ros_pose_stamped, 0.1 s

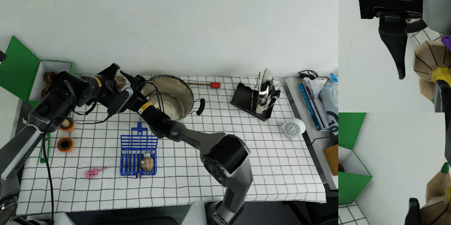R 440 46 240, 78 63 2, 49 -62 61, 58. L 398 64 283, 59 -29 -75, -49 62 -62, 14. Camera -1 12 864, 44 -19 -88, -10 -98 16
right_pose: {position: {x: 0.4405, y: 0.0463, z: 0.2396}, orientation: {x: -0.549, y: -0.433, z: -0.715, w: 0.008}}
right_gripper: {position: 0.0581}
left_pose: {position: {x: 0.3976, y: 0.0638, z: 0.2826}, orientation: {x: -0.350, y: 0.868, z: -0.263, w: 0.232}}
left_gripper: {position: 0.0135}

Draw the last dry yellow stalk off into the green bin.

right_pose: {position: {x: 0.4409, y: 0.0450, z: 0.2317}, orientation: {x: -0.533, y: -0.434, z: -0.726, w: 0.024}}
right_gripper: {position: 0.0577}
left_pose: {position: {x: 0.3966, y: 0.0630, z: 0.2844}, orientation: {x: -0.348, y: 0.868, z: -0.264, w: 0.235}}
left_gripper: {position: 0.0000}
